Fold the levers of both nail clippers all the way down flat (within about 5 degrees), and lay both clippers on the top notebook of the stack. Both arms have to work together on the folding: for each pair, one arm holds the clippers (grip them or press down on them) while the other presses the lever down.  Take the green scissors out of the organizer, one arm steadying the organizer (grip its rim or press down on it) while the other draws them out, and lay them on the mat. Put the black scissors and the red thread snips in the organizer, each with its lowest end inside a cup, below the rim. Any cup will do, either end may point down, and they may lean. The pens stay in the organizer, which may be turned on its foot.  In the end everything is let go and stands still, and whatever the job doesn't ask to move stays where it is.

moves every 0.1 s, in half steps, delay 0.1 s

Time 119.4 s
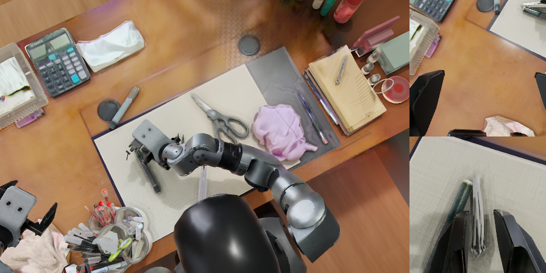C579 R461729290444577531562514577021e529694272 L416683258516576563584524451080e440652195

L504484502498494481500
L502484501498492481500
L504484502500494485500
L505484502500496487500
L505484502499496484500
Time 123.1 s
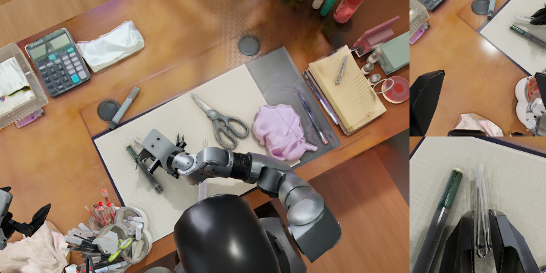C579 R463731288436568536559513580011e536698269 L414679257525575561593500462080e439651199

R507460503
R507460503
R503472503
R501484503
R498492504
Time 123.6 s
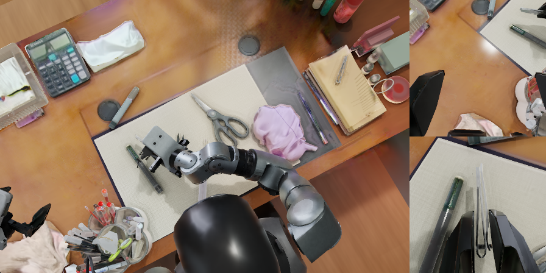C579 R464725288436568536559513580011e536697270 L414679257525575561593500462080e439651199

R498492504
R498492504
R498492504
R498494504
R499496502
hold
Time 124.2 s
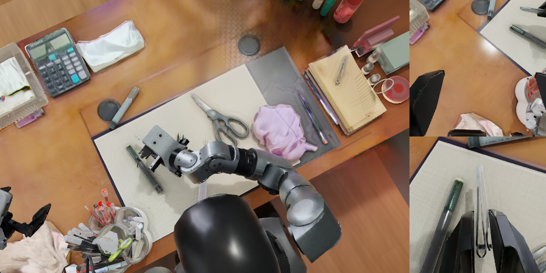C579 R464724288436568536559513580011e536697271 L414679257525575561593500462080e439651199

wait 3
R501500503501502503490e503502499
R502498510e503502497
R503496521499506506490e505504498
R510496540501510507490e510504498
R514494551500512509490e514504498
R521494565501516512490e517506497
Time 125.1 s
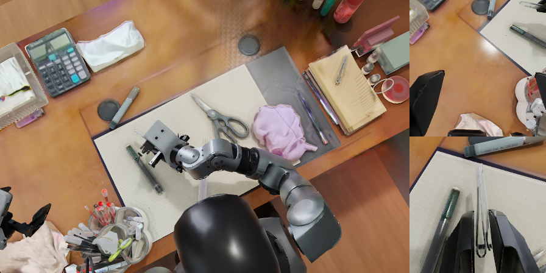C579 R464722292434565538560516578011e537698270 L414679257525575561593500462080e439651199

R531492576503516512490e520506496
R542492585505518513490e525508494
R553492595508520512490e527506495
R566492601508522510490e527506493
R582494604509524509490e529506494
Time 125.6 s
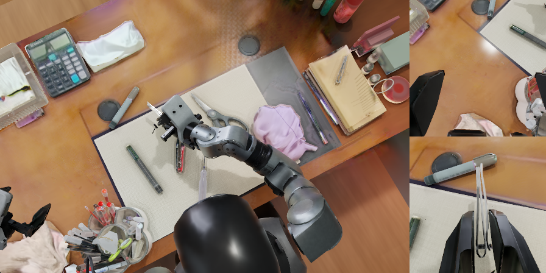C579 R472720309433557547568521571011e542699270 L414679257525575561593500462080e439651199

R598494604510524507490e533506491
R615500601512524503490e535506490
R630500597512524499490e534504489
R645502588511526494490e536504488
R658504579510526492490e536502488
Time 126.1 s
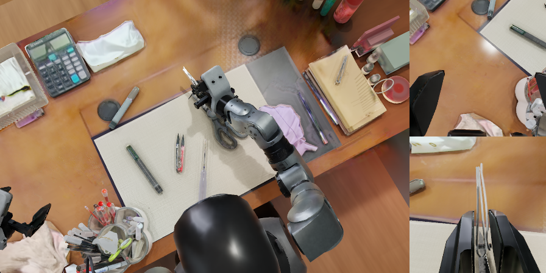C579 R494719329439550562578520560011e549700267 L414679257525575561593500462080e439651199

R670508562508524488490e540502485
R675508549504524486490e538500484
R680506534503524484490e538498484
R681508517499524482490e536498484
R683508500496524480490e537498482
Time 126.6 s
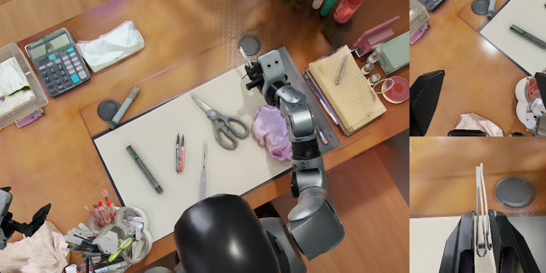C579 R529720341454551573588512546011e556700264 L414679257525575561593500462080e439651199

R678504487493524481490e537496482
R672502475492524483490e535494481
R662500464490524484490e532494482
R651498454489522486490e531494481
R640496449489522486490e530492483
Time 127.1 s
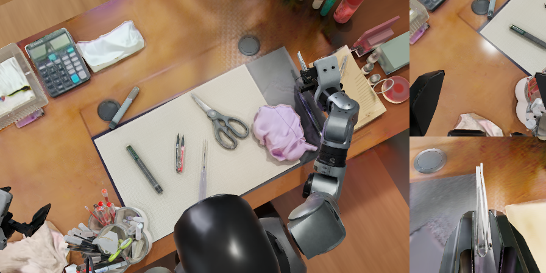C579 R561721337470557577595506532011e563700261 L414679257525575561593500462080e439651199

R624496445488522488490e528492482
R611494445487520490490e525492485
R595492447488518492490e524492487
R582492451488516492490e521492488
R566496456490512493490e518494489
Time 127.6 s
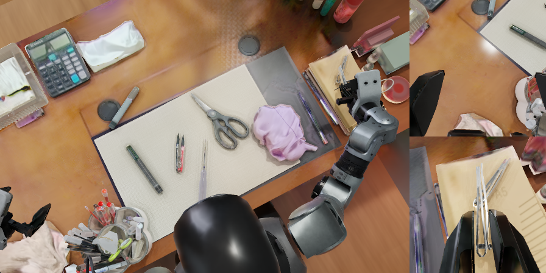C579 R586719326485564575598503517011e568698258 L414679257525575561593500462080e439651199

R551496466492510494490e513494491
R535498476494506495490e510496493
R522498486494504493490e509496495
R516500490496502494490
R512500492496500494490
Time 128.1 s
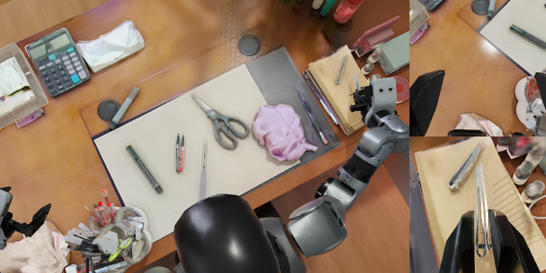C579 R592718322489566574599503512011e569698257 L414679257525575561593500462080e439651199

R510500493496500494490
R510500493496500494490
R510502493495500496490
R506502496
R503502497
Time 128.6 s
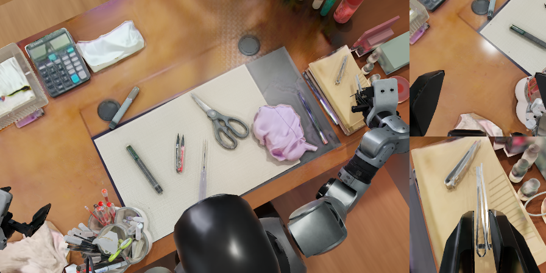C579 R593718321490567574599502511011e570697256 L414679257525575561593500462080e439651199

R502502496
hold
hold
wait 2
R500512500
R500524500
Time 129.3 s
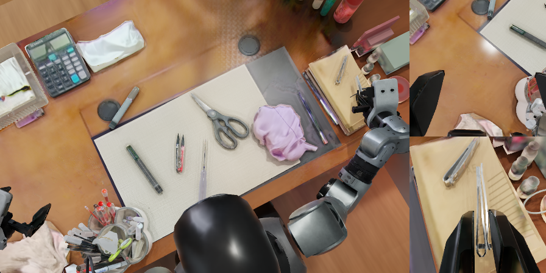C579 R594718321491568573599501512011e570697256 L414679257525575561593500462080e439651199

R500528500
R500528500
R499526502
R497526503
R497520503
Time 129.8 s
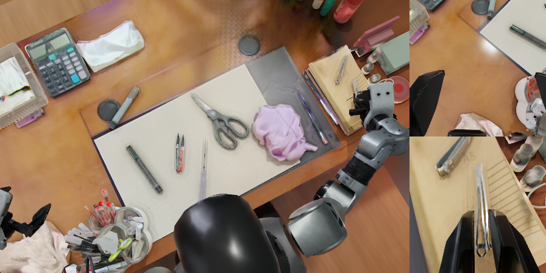C579 R594724320492569572599500512011e569699255 L414679257525575561593500462080e439651199

R494510504504500502520
R496504505504500502520
R495500502503500503515
R497498503
R495500502
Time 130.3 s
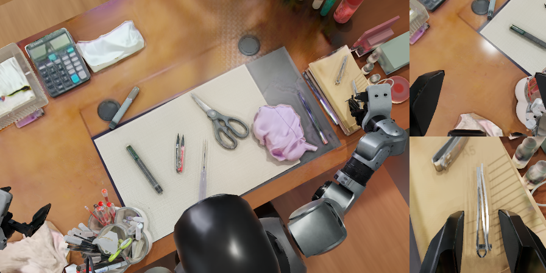C579 R595725320492569572599499512029e568699255 L414679257525575561593500462080e439651199

R497500503
hold
R497488501501500503513
R497476501500500500513
R500466500500500500507
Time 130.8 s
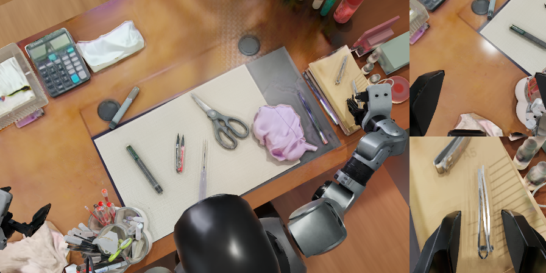C579 R594725320491568573599501511038e568699255 L414679257525575561593500462080e439651199

R500464500
R503466499
R503468499
R503480497
R502492496
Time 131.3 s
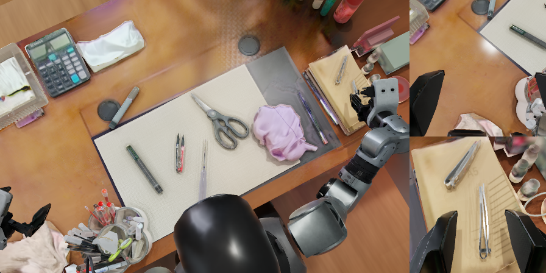C579 R594717321490567574599502512041e570697256 L414679257525575561593500462080e439651199

R503500497
R503502497
R503502497
R503502497
hold
hold
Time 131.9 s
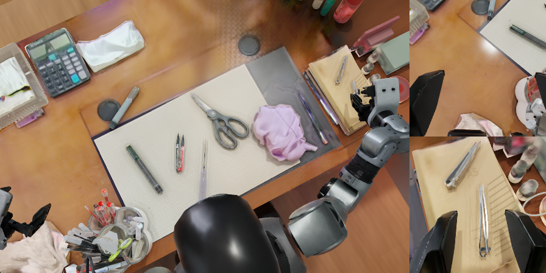C579 R594717321490567573599502512041e571697256 L414679257525575561593500462080e439651199

hold
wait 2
R497500503e500500500
R485500509500494500500e497500503
R468502516501486498500e494502508
R446502526501478498500e490502513
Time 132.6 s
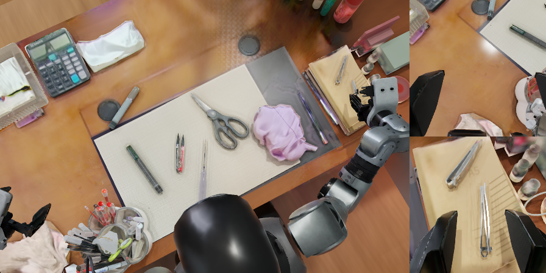C579 R593717321490568573599501513041e570697257 L414679257525575561593500462080e439651199

R428504533501470498500e485502518
R406504538500464500500e482504520
R388504539501458498500e476504524
R371504538501452498500e473504525
R354500535503444497500e470502528
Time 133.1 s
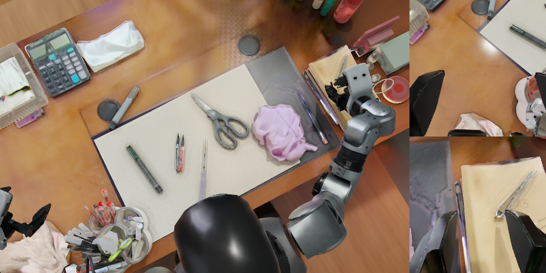C579 R578717328476568569594499533041e568697260 L414679257525575561593500462080e439651199

R342494529504438495500e468500532
R326492520505434494500e464498532
R319490507506430492500e461496533
R314488492509426489500e458494534
R312482478512422488500e456492533
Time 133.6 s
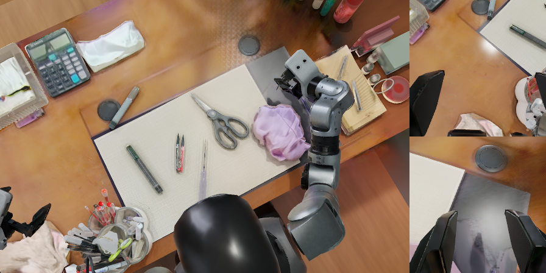C579 R541715334449568552566493574041e560697268 L414679257525575561593500462080e439651199

R311480462513420486500e454490534
R316480447516418483500e451486535
R326482429517418481500e450484532
R336486416521418479500e451482530
R350486405522416477500e449478530
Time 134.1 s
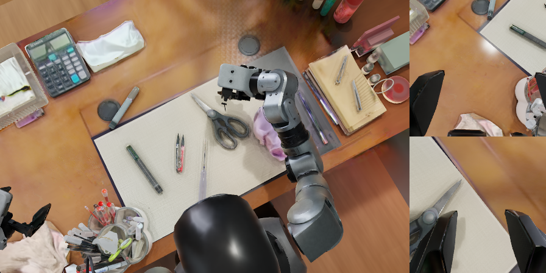C579 R504712324434572524512479597041e551694275 L414679257525575561593500462080e439651199

R367494395524416476500e450476528
R387500391525418474500e450476523
R406506389527420470500e451474521
R422510392529422469500e451472520
R443518399530426468500e455470517
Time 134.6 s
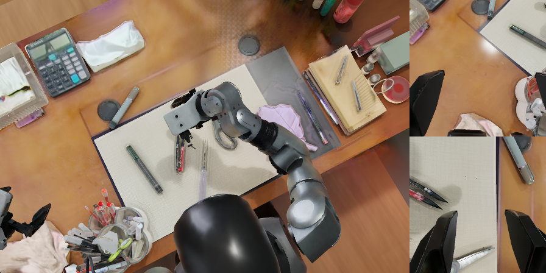C579 R479712303444583500450467580041e542689280 L414679257525575561593500462080e439651199

R461524407530430468500e457472513
R475526416530434468500e459472512
R489526429530438468500e461472509
R498526442529442469500e464472508
R506526454529448469500e466472507
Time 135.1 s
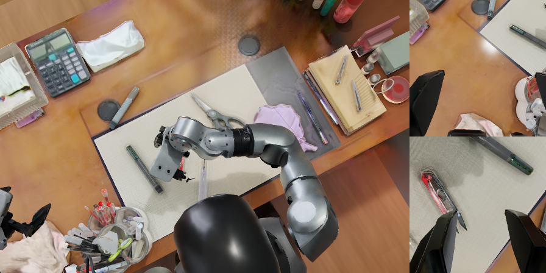C579 R475719285470595497411473537041e534683283 L414679257525575561593500462080e439651199

R509524465529452471500e469472506
R514522474528458473500e470474504
R515520482524462476500e475478502
R514514489523468480500e478480501
R509508495519472482500e478482499
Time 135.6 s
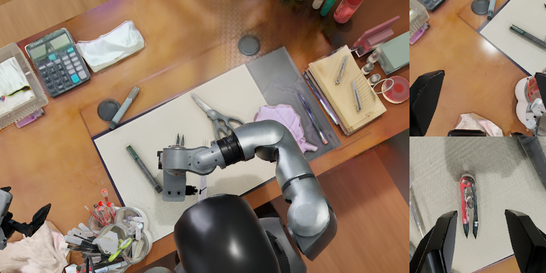C579 R480725279491599510400491502041e529678285 L414679257525575561593500462080e439651199

R504504500517480488500e482484501
R500500500513484491500e485486500
R495496502509490495500e487490499
R488490501504494500500e491492500
R486488502
